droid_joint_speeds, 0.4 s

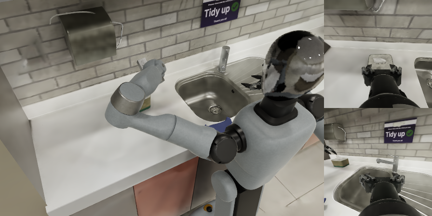R joints -105 58 70 133 42 -32 -23, 422 -339 141, 92 27 -28, 27 -96 -1, 102. L joints 109 40 -66 -107 -153 21 -46, 593 270 169, 60 5 -80, 7 -100 0, 87. Camera -363 627 1056, 62 -33 -71, -46 -89 1

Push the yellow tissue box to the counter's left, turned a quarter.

[0.00, 0.00, 0.00, 0.00, 0.00, 0.00, 0.00, 0.00, 0.29, 0.23, -0.14, 0.48, 0.02, 0.11, 0.18, 0.15]
